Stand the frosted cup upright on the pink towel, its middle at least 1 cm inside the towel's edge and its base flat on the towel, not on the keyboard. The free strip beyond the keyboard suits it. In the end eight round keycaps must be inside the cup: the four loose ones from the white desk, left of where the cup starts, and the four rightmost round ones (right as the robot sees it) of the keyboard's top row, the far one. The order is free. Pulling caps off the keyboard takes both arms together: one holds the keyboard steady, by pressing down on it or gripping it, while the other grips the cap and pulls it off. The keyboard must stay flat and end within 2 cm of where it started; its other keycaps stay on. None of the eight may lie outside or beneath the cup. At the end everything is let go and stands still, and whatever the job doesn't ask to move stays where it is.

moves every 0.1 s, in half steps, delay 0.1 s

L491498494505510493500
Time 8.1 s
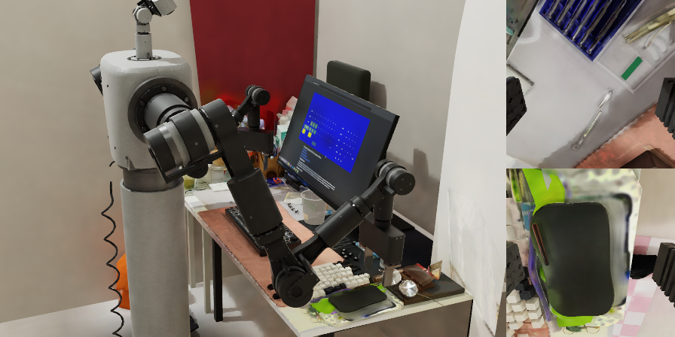C521 R577706592500600500537500407080e517686559 L500704792503600500589497455080e443685752

R499504497 L480498496513520488500
R499504497 L463500490507532503500
L452498481502544518500e475510542
L470492456501550520500e487504532
L488488433499554519500
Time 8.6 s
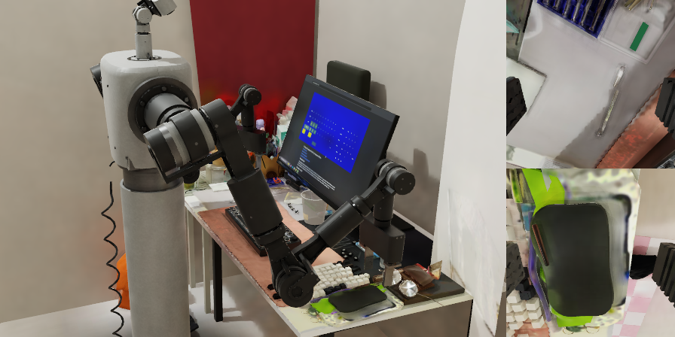C521 R577706592500600500537500407080e517686559 L493701785500600503570502428080e439688752

L516490405506546511500
L539492391516538502500
L549494384525532493500
L553494383529526486500
L551496383530528480500e496506483
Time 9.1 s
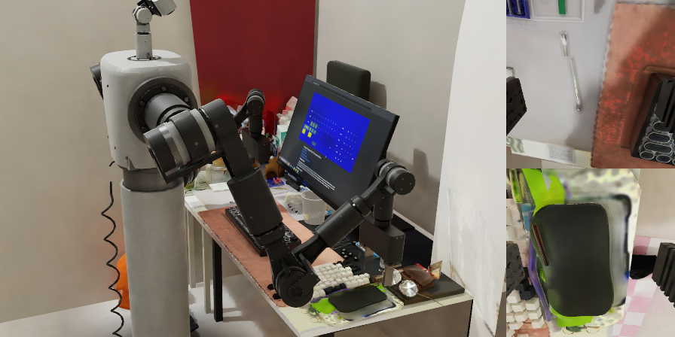C521 R577706592500600500537500407080e517686559 L503697756504598520543516411080e441688746

L554496381527528474500e495506496
L553498388525530469500
L554498386520534465500
L547500392510536465500
L543500397503538467500
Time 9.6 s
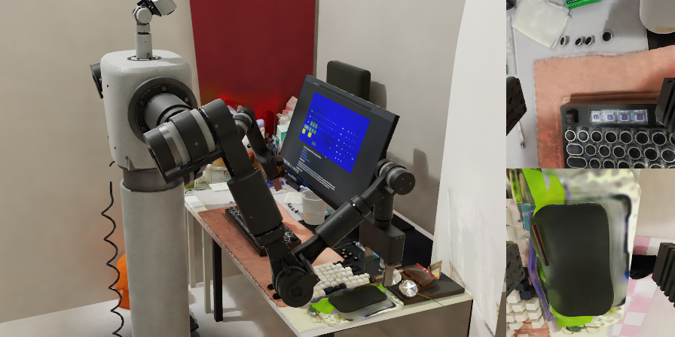C521 R577706592500600500537500407080e517686559 L519694724542586530524521405080e439690741

L529502428499528476500
L518506455498522484500e460520486
L507506481501512492500e468516483
L494512498
L499508504
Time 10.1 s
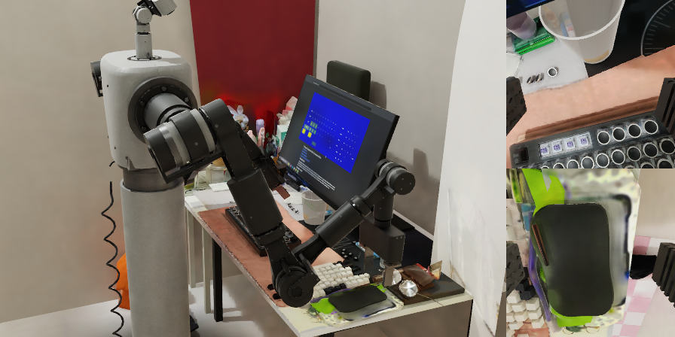C521 R577706592500600500537500407080e517686559 L524695712558579521511518402080e430694742

L498506506
L498506506
L499506504
L499504502
hold
L517522507493502486500
L534542511486506471500
L543574526485506457500e369544553
L554592532484504444500e341540547
L526590527492492456500
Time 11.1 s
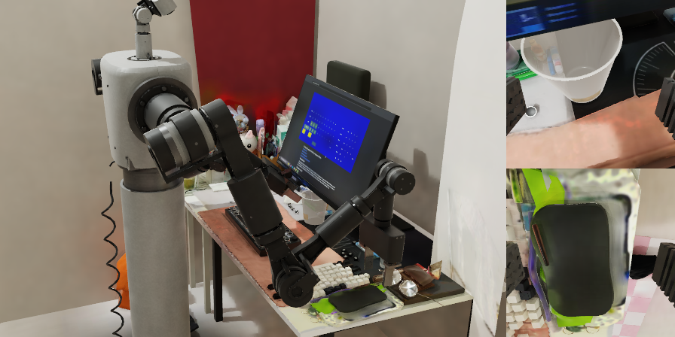C521 R577706592500600500537500407080e517686559 L538703714584554508510499400080e415699748

L508568523504482467500
L512544507504486480500e452510442
L516532504504492491500e478504446
L510516502500496496500
L502508501
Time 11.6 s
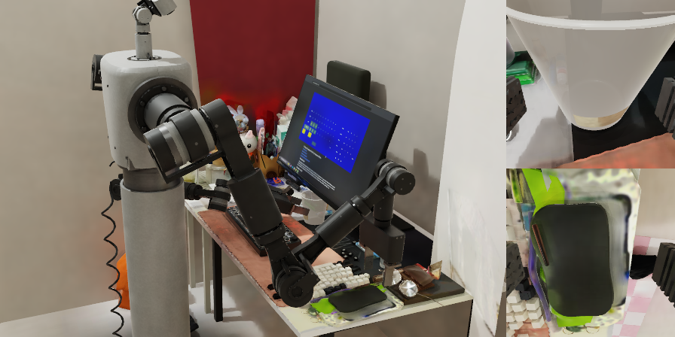C521 R577706592500600500537500407080e517686559 L541714719591537519520500402080e400702744

hold
hold
L510506502
L521512502
L525510503
L524506505
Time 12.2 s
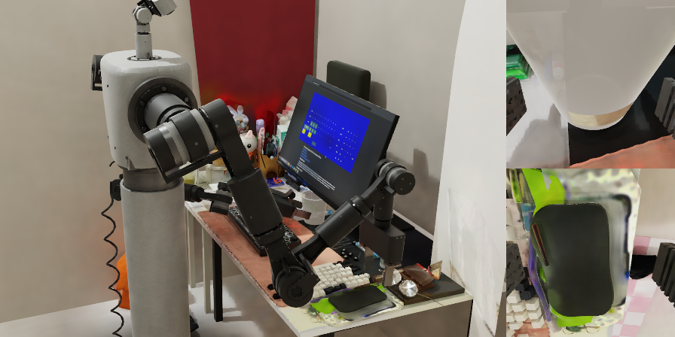C521 R577706592500600500537500407080e517686559 L544717719591538519520500402080e401702743

L512504503500498500482
L504500501500498500482
L501500498500500500491
L500500500500500500491
L500500500500500500491
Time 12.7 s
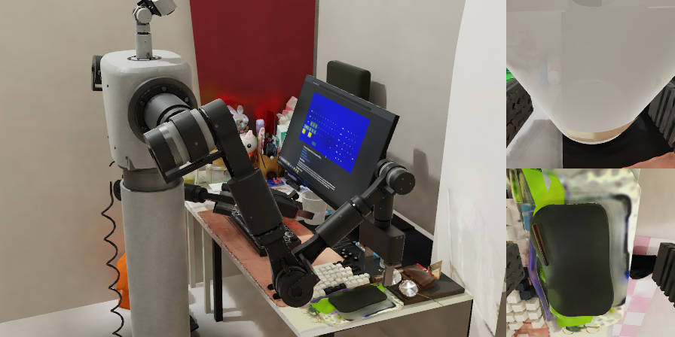C521 R577706592500600500537500407080e517686559 L545717719591538519521499402072e403702743

L500496500
L498492499
L494492498
L494492498
L496496499
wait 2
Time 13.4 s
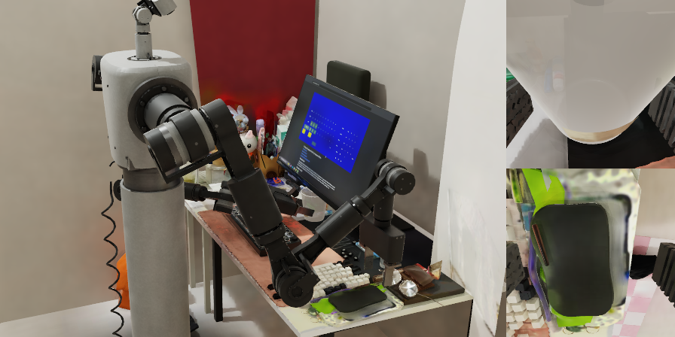C521 R577706592500600500537500407080e517686559 L545715720591537520521499402072e402702741

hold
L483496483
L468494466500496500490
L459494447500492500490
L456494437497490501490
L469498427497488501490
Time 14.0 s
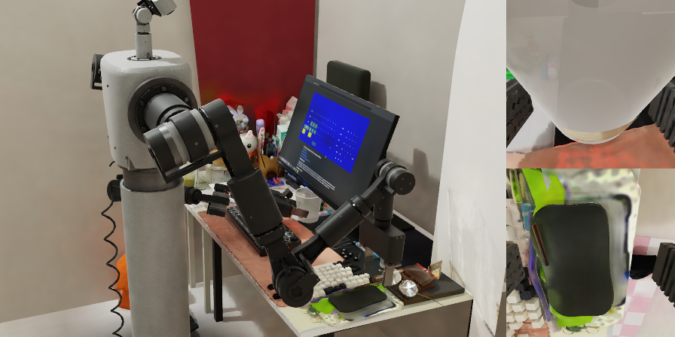C521 R577706592500600500537500407080e517686559 L537713710590537525527500404072e399702733

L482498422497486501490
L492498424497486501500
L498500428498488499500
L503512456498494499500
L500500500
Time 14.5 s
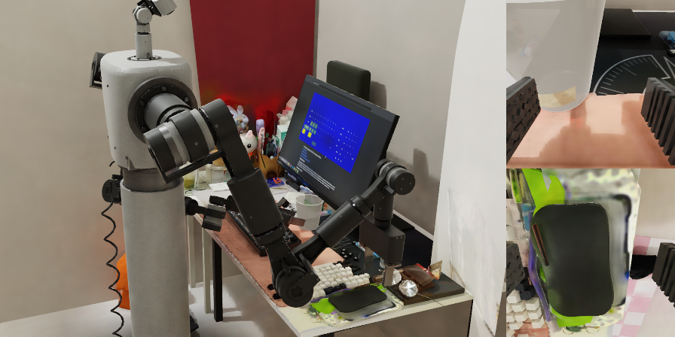C521 R577706592500600500537500407080e517686559 L535713693587537534537498407063e400699716

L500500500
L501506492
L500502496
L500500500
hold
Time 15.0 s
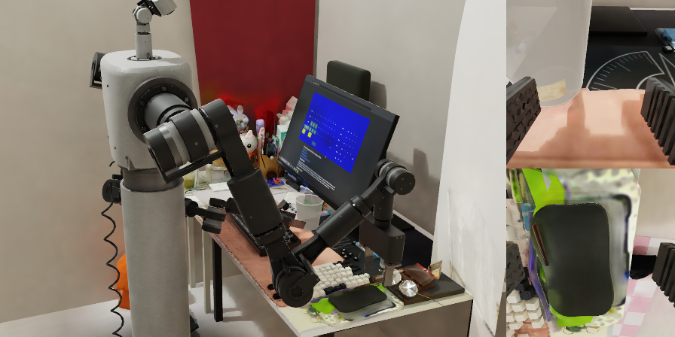C521 R577706592500600500537500407080e517686559 L535714693586537534537499407063e401698714

hold
L496474499502504512462
L494448500504506523462
L492418499504510534479
L490400498505516541500e588482490
L504414506502530529500e588498544
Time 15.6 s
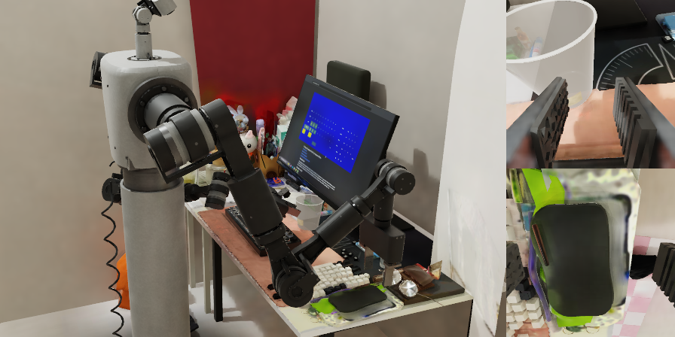C521 R577706592500600500537500407080e517686559 L531701693575560529527512405027e405697712

L520436519500548517500
L517476533497552507500
L520500536492552499500e516520633
L513512537496540500500e517514630
L511508537501530498500
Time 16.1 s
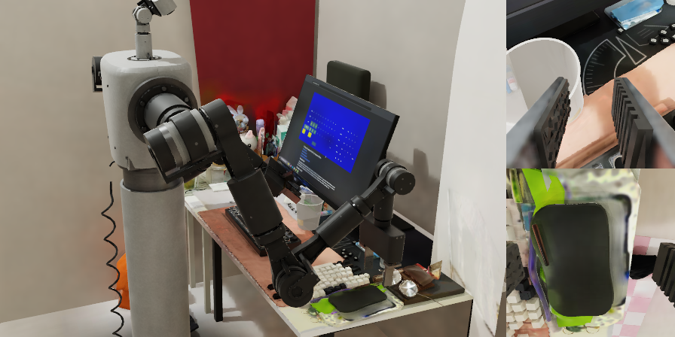C521 R577706592500600500537500407080e517686559 L535696698575566491480510403026e416698730

L507504520501516498500
L503500510
hold
hold
hold
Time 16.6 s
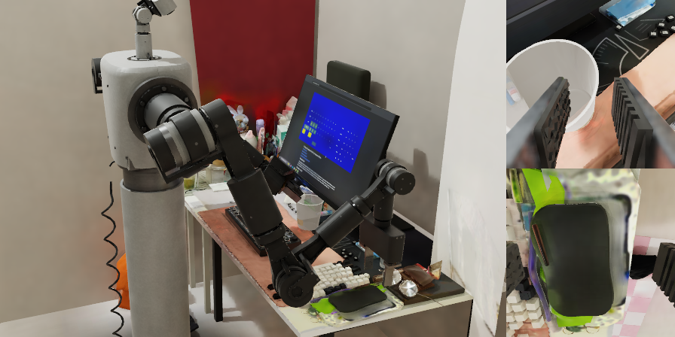C521 R577706592500600500537500407080e517686559 L535696700574565485473510404026e417699740

L516514498
L532526496500500496500
L534526496498500495500
L528524494
L524520494499500497500
L524516494500500496500e506498513
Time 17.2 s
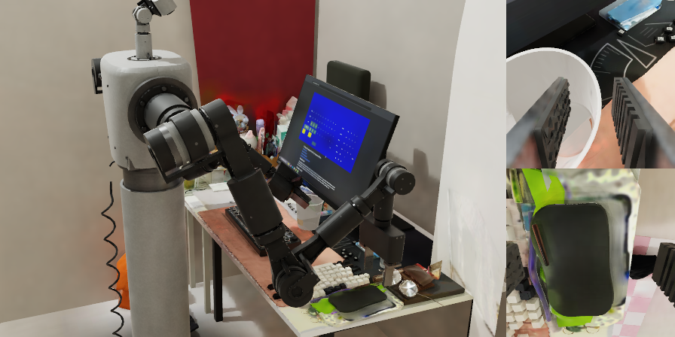C521 R577706592500600500537500407080e517686559 L543702698577562484472510405026e418699741

L512512498501500498475e506498513
L502504501500500500475
L500500500500500500492
L500500500500500500495
L500502500500500500495
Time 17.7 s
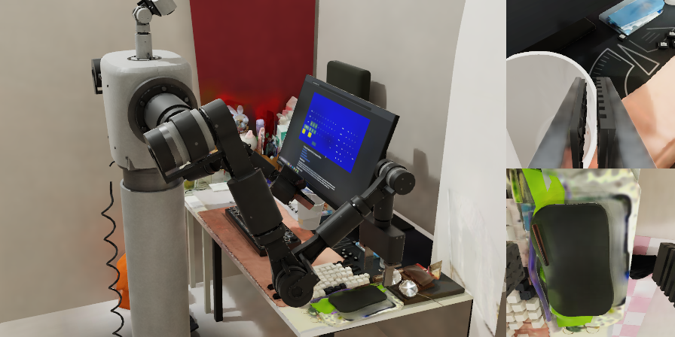C521 R577706592500600500537500407080e517686559 L545703698577561484472510404006e419698742

L499500502500500500495
L497496501
L496492499
L494490498
L493490497
L495494496
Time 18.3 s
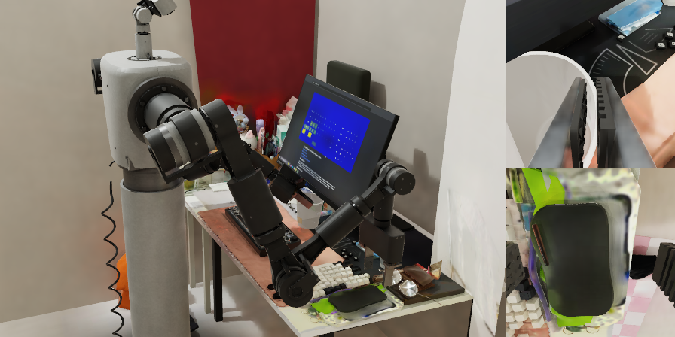C521 R577706592500600500537500407080e517686559 L544701698577561484472510404006e419698741

hold
hold
hold
L486496488500490500495
L469492475500478500495
L473494448497480501495
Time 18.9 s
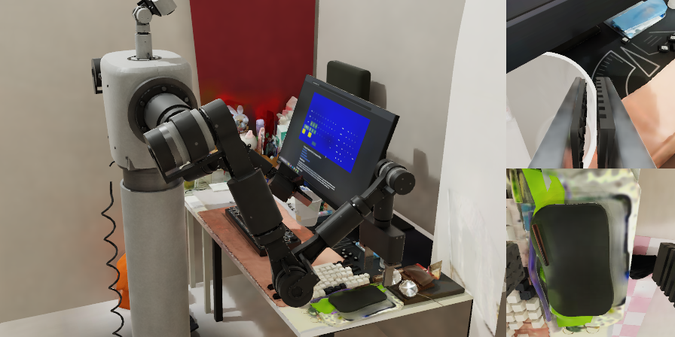C521 R577706592500600500537500407080e517686559 L541699696579561492481511402006e418698737

L484494433497484501495
L503498443500494500495
L516506455500504500496e524492494
L512514481e516498513
L505518498
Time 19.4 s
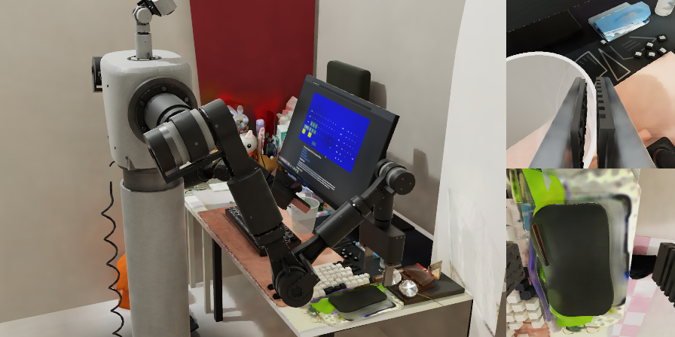C521 R577706592500600500537500407080e517686559 L541700684579561495486510401006e418698725

L500518500
L498514499
L500506500500500500520
L499502502500500500520
L499500502500500500509
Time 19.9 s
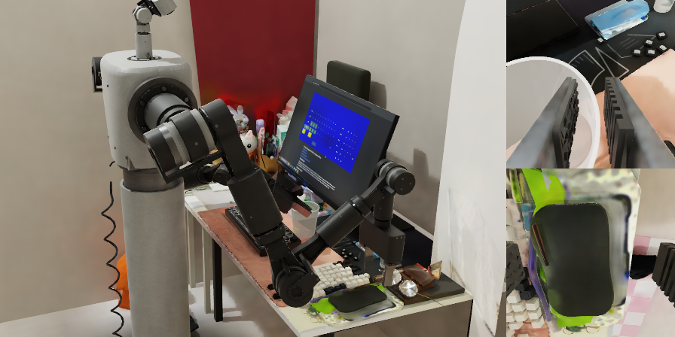C521 R577706592500600500537500407080e517686559 L542703684579561495486510402025e418698726

hold
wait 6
L498474499
L496448499
L490442513497496501500
L484444528494494504500
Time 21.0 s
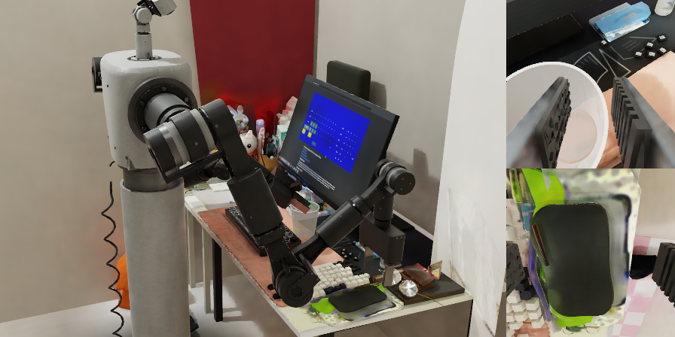C521 R577706592500600500537500407080e517686559 L540696686578562497488510401025e418697726

L469476567490484509500e499504519
L457504601487474512500e482512534
L453530619493466523500
L452542625496458531500
L468564612488464530500
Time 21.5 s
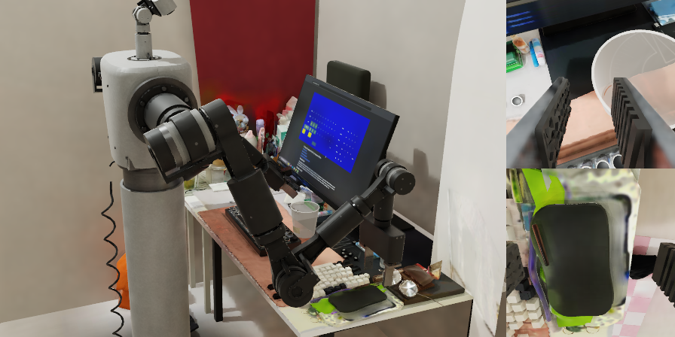C521 R577706592500600500537500407080e517686559 L529698712565575511513503401025e419698729

L484586599481474525500e503506562
L488590594487472527500e519502576
L493586594498472532500
L510556560499482519500
L526530532500492506500e530490549
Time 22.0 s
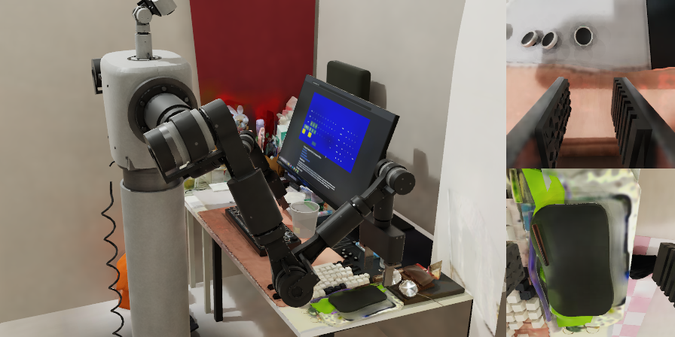C521 R577706592500600500537500407080e517686559 L526720734542590516536499407025e421697737

L516512515e522494548
L506500513
hold
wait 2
L521506506499500504500
L543514511496500509500
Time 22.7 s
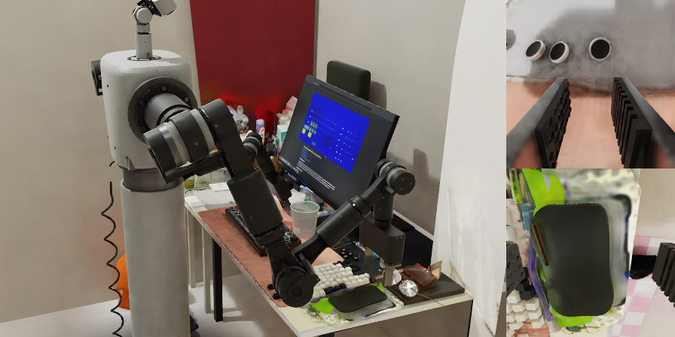C521 R577706592500600500537500407080e517686559 L529723736539591515537499407025e427695743

L551512514496500509500e559472536
L551508514497500507500e557470546
L530504516
L510502508
L500506500e502496529
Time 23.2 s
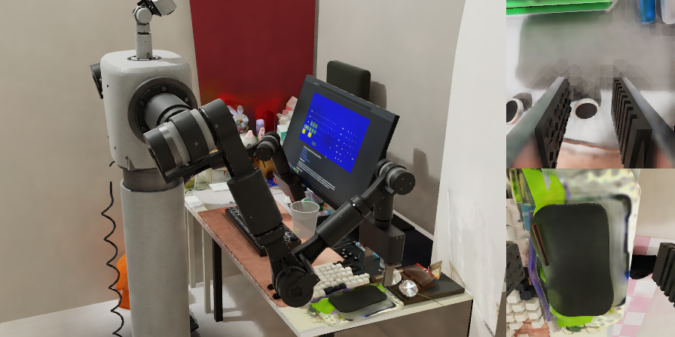C521 R577706592500600500537500407080e517686559 L539724738535593513537499407025e437690749

L500506500e504496534
L498504506503500499486
L501498503501500498486
L500500500500500500495
hold
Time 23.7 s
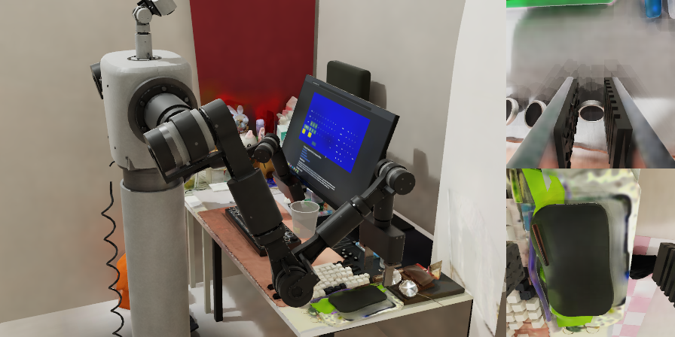C521 R577706592500600500537500407080e517686559 L538726738535593513537499407015e436691752

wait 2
L478488491500500500506
L455476482
L451480478
L452486479e476510512
L473496487e489504517
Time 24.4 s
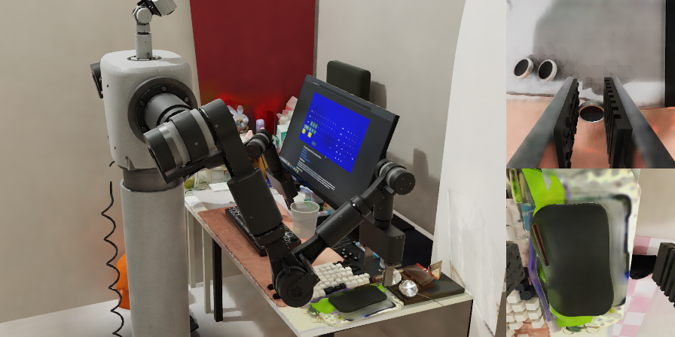C521 R577706592500600500537500407080e517686559 L530720734536593513538499407015e433692751

L494500500
hold
hold
hold
L486484492
L470466484
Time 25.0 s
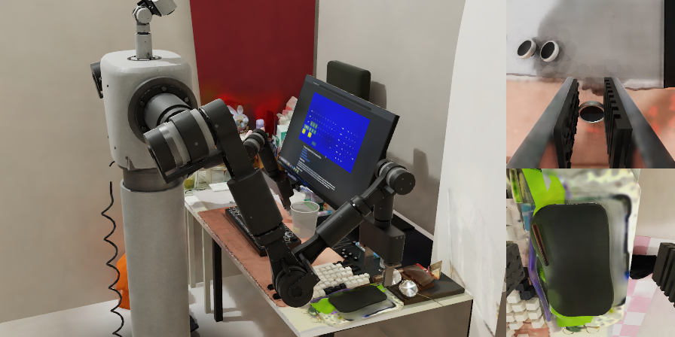C521 R577706592500600500537500407080e517686559 L527719734535593513537499407015e432693751

L454440464498498499500
L439420452
L474420425497500501500
L509426407497500503500
L551438400496502505500
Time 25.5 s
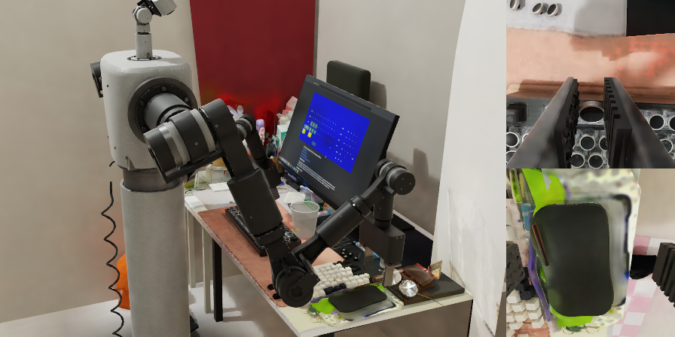C521 R577706592500600500537500407080e517686559 L517702719532594513539500408015e438689742

L578452396495502507500
L583462404495502507500
L579468411495502507500e601416491
L558504441498502506500e571442522
L544536481
